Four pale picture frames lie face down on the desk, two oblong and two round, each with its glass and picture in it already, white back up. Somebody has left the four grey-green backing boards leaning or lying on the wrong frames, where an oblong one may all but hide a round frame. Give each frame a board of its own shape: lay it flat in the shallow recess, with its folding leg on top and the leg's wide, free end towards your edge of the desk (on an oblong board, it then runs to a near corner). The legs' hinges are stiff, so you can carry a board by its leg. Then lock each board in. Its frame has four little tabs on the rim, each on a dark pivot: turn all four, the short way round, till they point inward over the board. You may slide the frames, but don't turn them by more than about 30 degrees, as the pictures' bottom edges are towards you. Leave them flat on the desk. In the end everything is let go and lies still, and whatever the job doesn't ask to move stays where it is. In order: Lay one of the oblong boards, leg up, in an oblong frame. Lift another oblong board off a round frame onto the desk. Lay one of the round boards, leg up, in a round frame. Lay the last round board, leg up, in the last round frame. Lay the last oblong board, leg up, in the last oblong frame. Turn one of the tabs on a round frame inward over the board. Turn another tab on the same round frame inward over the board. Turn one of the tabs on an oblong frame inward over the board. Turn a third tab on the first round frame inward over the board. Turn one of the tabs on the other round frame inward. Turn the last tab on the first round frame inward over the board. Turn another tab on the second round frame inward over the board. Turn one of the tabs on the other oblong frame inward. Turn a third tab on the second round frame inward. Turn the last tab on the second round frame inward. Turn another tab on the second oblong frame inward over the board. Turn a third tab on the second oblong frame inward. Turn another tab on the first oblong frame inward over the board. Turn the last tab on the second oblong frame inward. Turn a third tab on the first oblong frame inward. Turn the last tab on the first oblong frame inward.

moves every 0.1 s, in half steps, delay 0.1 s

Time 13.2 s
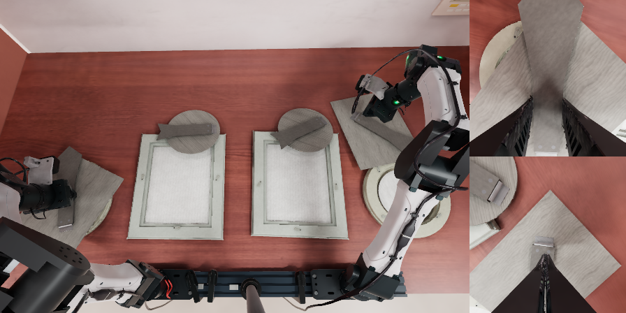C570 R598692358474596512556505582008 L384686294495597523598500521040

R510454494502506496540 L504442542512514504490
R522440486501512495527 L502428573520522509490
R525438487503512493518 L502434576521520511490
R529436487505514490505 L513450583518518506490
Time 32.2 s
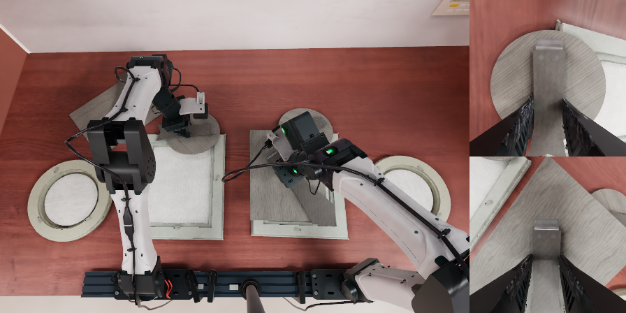C570 R529676310481595525580501560040 L461695345530593481507478403040

L479418508532480499490
L458418488532470499490
L436426468528462500490
L446446469516470500490
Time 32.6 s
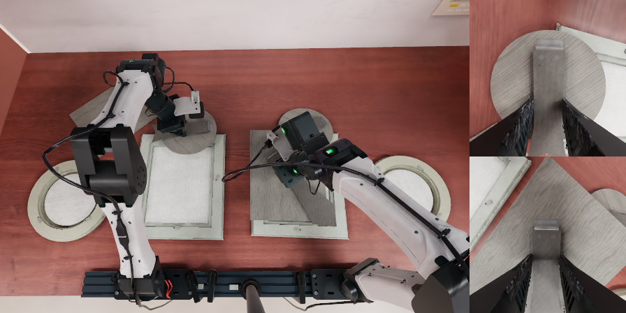C570 R529676310481595525580501560040 L458689344531595495516490402040

L446462465512470500490
L440470464513468502490
L440468459512468500490
R483500499 L429462461513466502490
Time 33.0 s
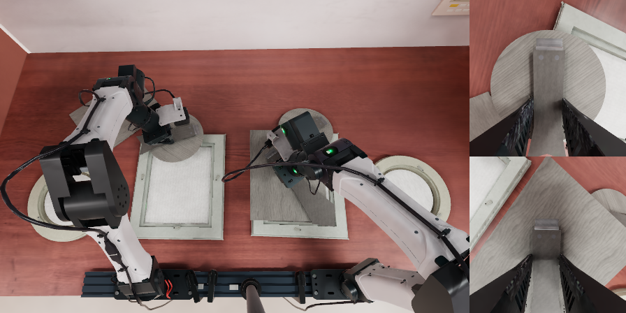C570 R529676310481595525580501560040 L449688337530595504532494406040

R464500498 L429464461514466503490
R455500499 L434468461511468503490
R436500502 L434470461511468503490
R420498507500508500490 L434470461510468501490
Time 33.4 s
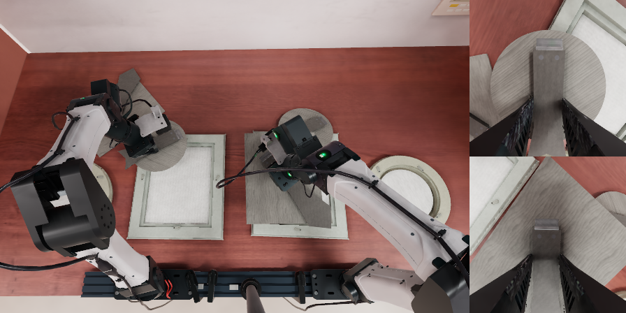C570 R525677308481595524579500562040 L437687330528595512549497413040

R406494510501508502490 L433472459508468502490
R433494513501510502490 L452472475508478502490
R436494513501512502490 L454472474508478502490
R427496511503510501490 L446474469508476502490
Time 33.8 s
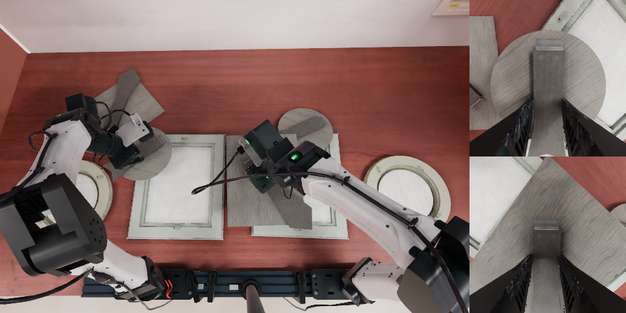C570 R513677308481595524578500562040 L428686323525595517562498421040

R409496508503508501490 L434474461508470502490
R434498507501508502490 L452472475511478503490
R435498509501510502490 L454474474509478504490
R428498509500510500490 L449474470509476504490
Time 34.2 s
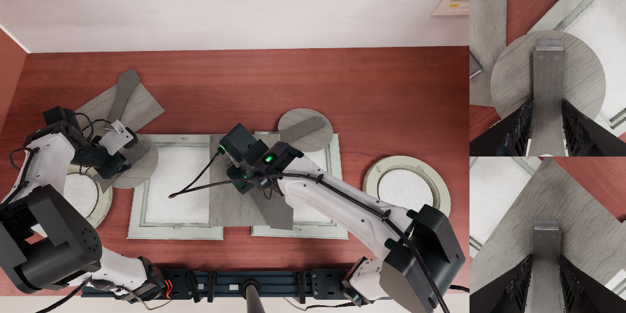C570 R502677308480595525578500562040 L419686317522595520572498431040

R409498504500508500490 L437476461509470504490
R436502502499508498490 L453476472509478504490
R437502503500508500490 L453476472508478505490
R430502505500508500490 L446476469508476505490
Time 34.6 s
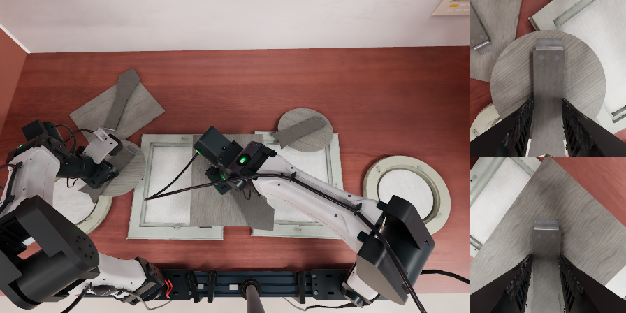C570 R490676307479594526579500562040 L411686312519595524581499441040

R410502503501508502490 L434476461509470504490
R436506499500508500490 L453476472509478506490
R436506499500508500490 L455476471509480506490
R429504503500508500490 L448476468509476506490
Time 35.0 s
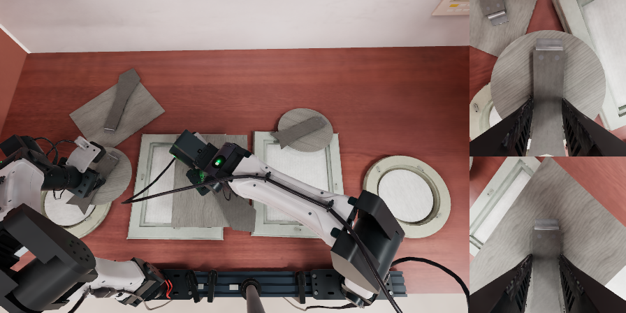C570 R478676307478594526579501561040 L402686306515595527588500453040

R410504503501506502490 L433476459509470506490
R436508499500506500490 L453476472508480505490
R443526499500506500490 L452476471509478506490
R443540502499508498490 L443476467509474506490
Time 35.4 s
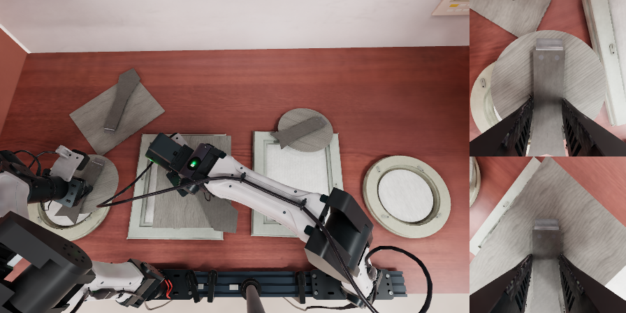C570 R467676307477594527579502561040 L394686300510595529594501465040

R436548502499508498490 L434476461510470508490
R452556499498506497490 L436480460507470508490
R471550499499506494490 L441484465507474508490
R480540503500506496490 L449488470506476506490
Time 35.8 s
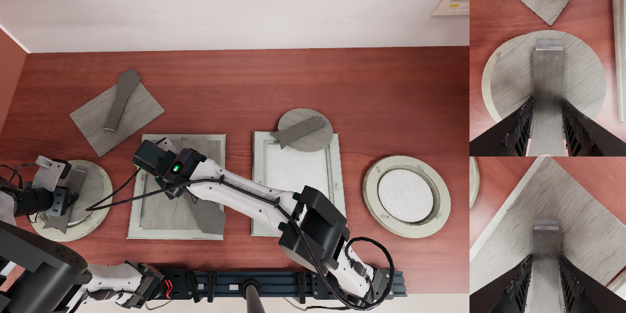C570 R460683306478594526579502561040 L384685293503595532598503480040

R483532506501506497490 L455490476505480504490
R483524503 L471490487504486502490
R484518505 L480500494503490501490
R486516504 L485502498501492502490
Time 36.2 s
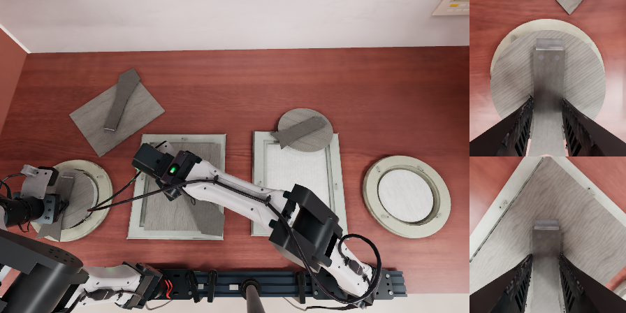C570 R459687306481595525580500560040 L379686289500595533599504489040

R486514504 L487508494500494500490
R489518502 L489508493499494498490
R491520501500504496490 L490510492501494497490
R493522500 L491506494
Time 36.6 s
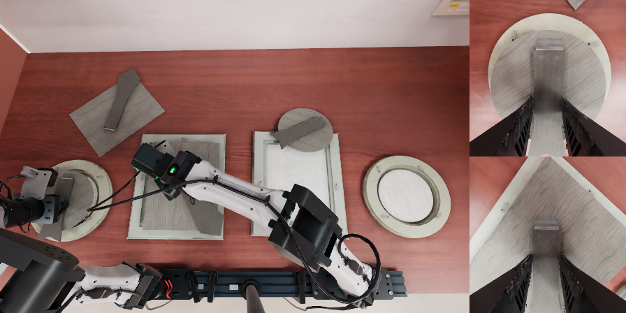C570 R458687306480594526580501560040 L378688289500595532600502492040

R493520500 L493504497502496499490
R493516500 L498508497501496497490
R493514500 L499506498
R493512500
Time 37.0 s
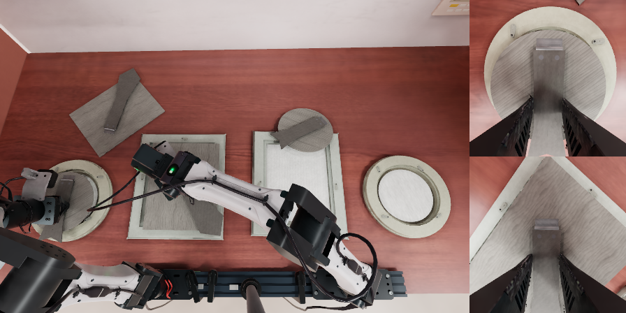C570 R458688306480595526580500560040 L377690289501595531600501493040

R496512500 L499496498
R498506501 L499494498
L499494498
L499494498
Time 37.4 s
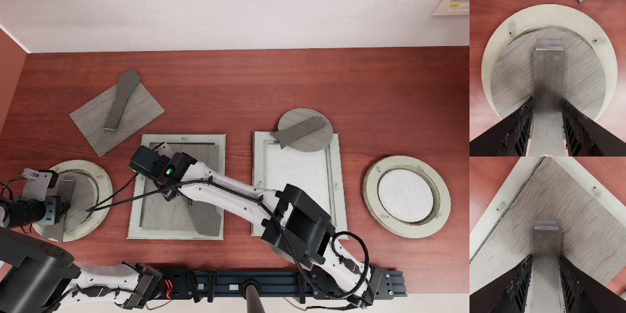C570 R457689306482595526581499559040 L377691288502595531600500494040

L499494498
L498494501
L498494501
L499494503
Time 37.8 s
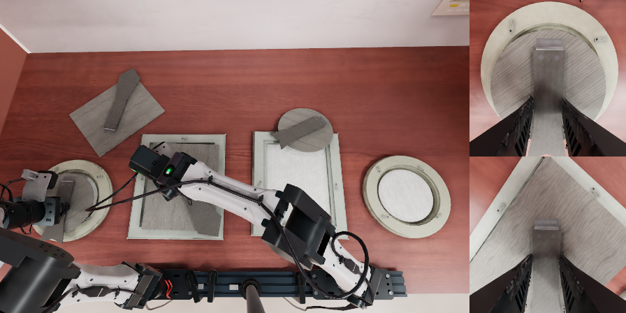C570 R457689306482595526581499558040 L377691288502595531600500494040

L499494503
L499494503
L499494503
L499494503
L499494503
L500496500
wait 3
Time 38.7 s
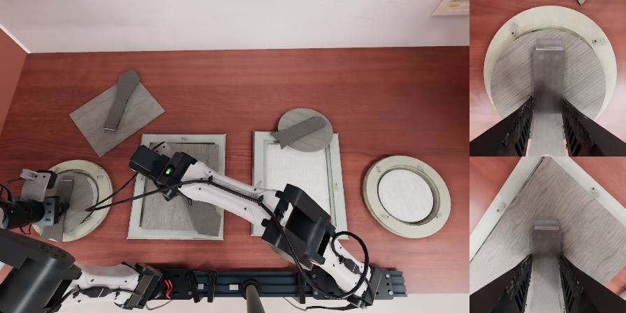C570 R457689306482595526581499558040 L377690288501595532600501494040

hold
R492504507501498502490 L500502512501502502490
R487504513 L500500519
R484504517 L502502522502502503490
R489504516499498503490 L503502524
R492504514 L505506520
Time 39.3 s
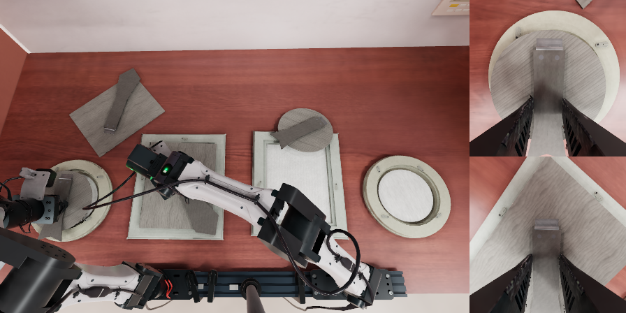C570 R455690308481595526581500558040 L376690290499594533600503494040

R490506511 L506510517500502500490
R488508512 L503512517
R491512512499498503490 L506516513498500501490
R496508509 L508516509
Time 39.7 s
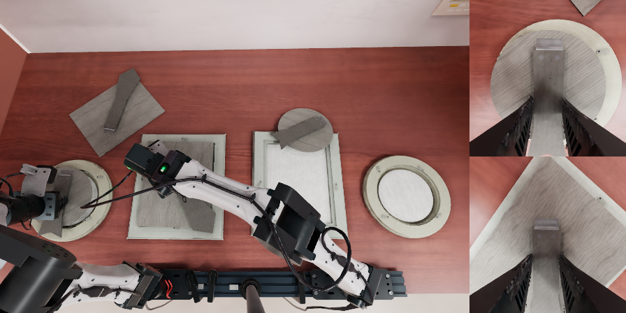C570 R453691309481594527581500559040 L376690292497594535600506494040

R498504508 L509514504
R498500508 L507510503
R498498508 L504510502
R498498508 L504510502
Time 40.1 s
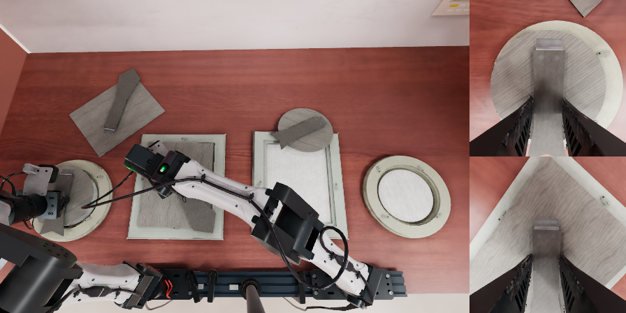C570 R453692309481595526581499559040 L376691293497594535600506494040

R498498508 L503510501
R497498507 L502510499
L501508497
L501508497
